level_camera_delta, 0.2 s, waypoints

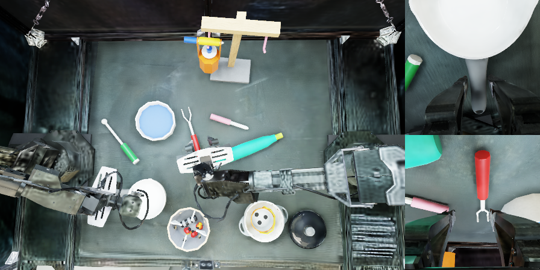R -26 779 69, -14 86 49, -98 -3 -22, 42. L -275 778 -83, 8 100 -3, -21 -2 -98, 24. Camera 843, -3 99 11, 100 3 0

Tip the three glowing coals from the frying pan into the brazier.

R491493496505495501499 L501517500501501500476
